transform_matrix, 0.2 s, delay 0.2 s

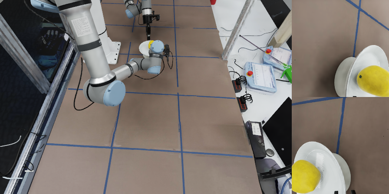R 402 -107 84, -10 63 -77, 12 -76 -64, 24. L 368 91 84, 10 -64 -77, 12 -76 64, 23. Camera 406 -1126 986, -3 57 -82, 100 5 -1
right matrix: 0.988 0.116 -0.098 0.402 0.151 -0.760 0.632 -0.107 -0.001 -0.639 -0.769 0.084; gripper: 0.024
left matrix: 0.989 0.117 0.095 0.368 0.151 -0.756 -0.637 0.091 -0.003 0.644 -0.765 0.084; gripper: 0.023

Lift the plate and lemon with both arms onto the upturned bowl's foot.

right matrix: 0.989 0.115 -0.097 0.406 0.150 -0.761 0.631 -0.129 -0.001 -0.639 -0.769 0.110; gripper: 0.064
left matrix: 0.989 0.117 0.095 0.365 0.151 -0.757 -0.636 0.114 -0.002 0.643 -0.766 0.109; gripper: 0.064
